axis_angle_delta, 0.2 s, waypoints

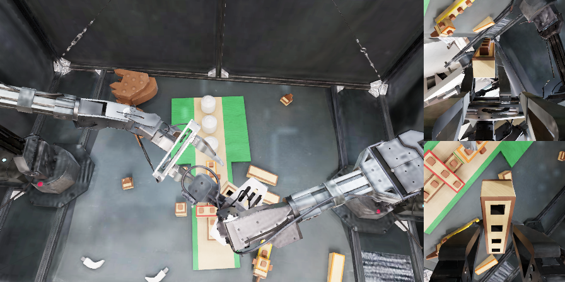R -86 -91 194, 47 -15 -87, 71 -52 48, 31. L -44 -6 255, -38 -85 -37, 71 -52 48, 56. Camera -260 -17 867, 44 2 -90, 8 -100 1

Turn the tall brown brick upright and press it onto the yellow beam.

right position: 0.1 0.2 0.7; rotation: 0.96 0.08 -0.28 1.8; gripper: 0.0
left position: -0.2 -0.3 -1.0; rotation: 0.97 0.02 -0.26 1.9; gripper: 5.7
